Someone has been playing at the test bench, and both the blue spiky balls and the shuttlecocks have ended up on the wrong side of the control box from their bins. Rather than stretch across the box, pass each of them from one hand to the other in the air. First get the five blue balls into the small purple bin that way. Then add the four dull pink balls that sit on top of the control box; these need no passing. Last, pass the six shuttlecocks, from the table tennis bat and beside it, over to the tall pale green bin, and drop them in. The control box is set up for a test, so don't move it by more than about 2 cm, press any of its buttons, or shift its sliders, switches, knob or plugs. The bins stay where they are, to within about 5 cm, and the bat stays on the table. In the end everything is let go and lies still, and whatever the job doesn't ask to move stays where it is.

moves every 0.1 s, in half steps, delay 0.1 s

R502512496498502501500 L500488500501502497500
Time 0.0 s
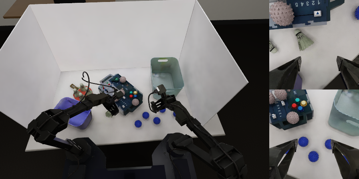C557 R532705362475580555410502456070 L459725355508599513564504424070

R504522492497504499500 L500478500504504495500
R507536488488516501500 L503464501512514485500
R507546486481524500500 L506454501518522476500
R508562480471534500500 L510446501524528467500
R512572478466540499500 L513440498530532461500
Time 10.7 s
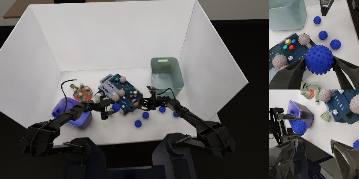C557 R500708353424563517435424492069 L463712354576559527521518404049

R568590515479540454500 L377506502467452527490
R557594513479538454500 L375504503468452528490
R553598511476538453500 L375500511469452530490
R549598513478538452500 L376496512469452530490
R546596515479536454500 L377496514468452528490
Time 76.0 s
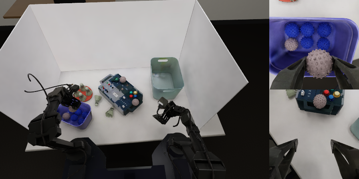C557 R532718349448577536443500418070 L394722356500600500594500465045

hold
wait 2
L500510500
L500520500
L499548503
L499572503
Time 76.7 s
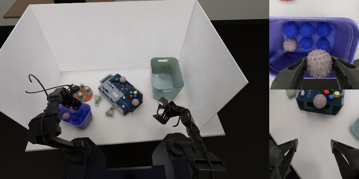C557 R532718349448577536443500418070 L395726356501600500594499465045

L499592503
L501606502
L499592503
L502574503
L501552502
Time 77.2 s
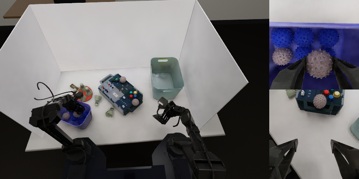C557 R532718349448577536443500418070 L394746357501600500594499465045

L501538502
L501522502501500502520
L503512501501500502520
L503504501501502502513
L504502499
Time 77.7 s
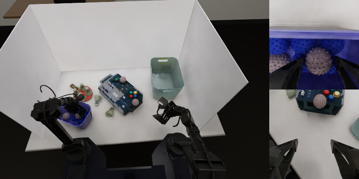C557 R532718349448577536443500418070 L394751357500600500594500465062

L503488501
L504476499
L504442499
L503414505
L525386512
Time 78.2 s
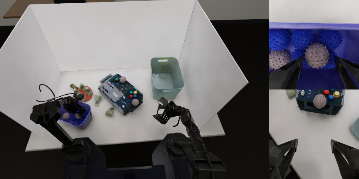C557 R532718349448577536443500418070 L395744355501600499594499465062

L544370519
L588386528503502501508
L616410534503504501508
L640440537503506501505
L645460538506506501500
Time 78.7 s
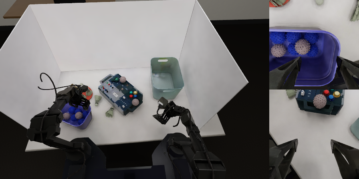C557 R532718349448577536443500418070 L413724359501600498594498466070

L651476539506506501500
L651488539504506502500
L654492540503506501500
L654492540504506499500
L655490539504506499500
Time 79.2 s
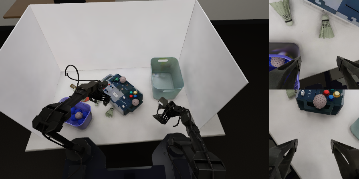C557 R532718349448577536443500418070 L446723366499600497593500464070

L657490538504506499500
L659492537504504499500
L659490537506504498500
L656496536505504497500
L655500534505504497500
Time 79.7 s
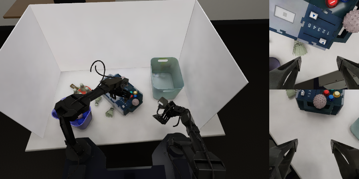C557 R532718349448577536443500418070 L478724373499600497592500462070

L631510528505504497500
L614518523505504497500
L571518517505502497500
L538514511505500497500
L520498508507500496500
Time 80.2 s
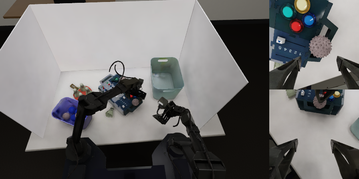C557 R532718349448577536443500418070 L497732377498600496591501460070

L517486508507500496500
L514478507507500496500
L513480506505500497500
L513478506507500496500
L513476506507500496500
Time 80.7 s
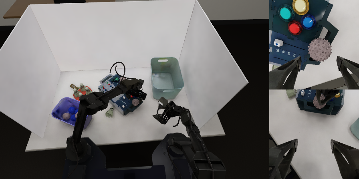C557 R532718349448577536443500418070 L498733377498600497592501460070

L512480504505500497500
L509480503
L506484501
L501490502
L501496502
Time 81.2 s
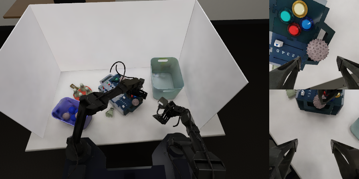C557 R532718349448577536443500418070 L499731378499600499592500460070

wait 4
L502508499
L499518498
L498538497
L494556494
L492566491
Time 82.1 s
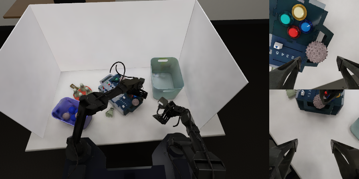C557 R532718349448577536443500418070 L500733379502600501592499460070

L492568488496502505500
L491558489496500505500
L490552488496500505500
L491542489496500505500
L490532488495500503500
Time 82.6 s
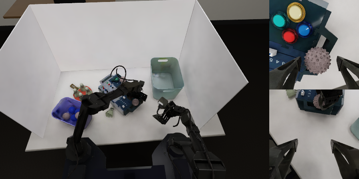C557 R532718349448577536443500418070 L500740379501600502592499460070

L491526487493500504500
L491524487493500504500
L491526489496502505462
L491526489496502505462
L494522492495500503476
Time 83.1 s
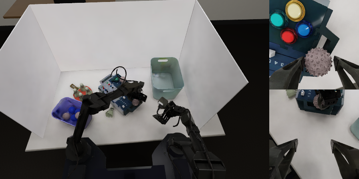C557 R532718349448577536443500418070 L500741378501600501592500460047

L493518493497500502487
L494518494497500502487
L493518493497500502487
L493506493
L494492494
L477462491
L463432491
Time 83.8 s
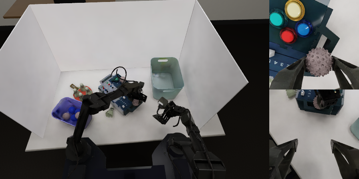C557 R532718349448577536443500418070 L499741377500600500592500460047

L420420491
L380424488
L351444488
L341460485500494500490
L341474481
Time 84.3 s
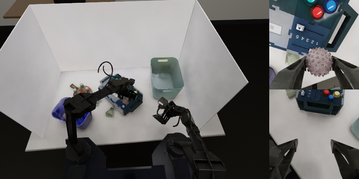C557 R532718349448577536443500418070 L475726374500600500591500459047

L340482479
L340484479500496500490
L340486476498494501490
L342488475498494501490
L342490475498494501490
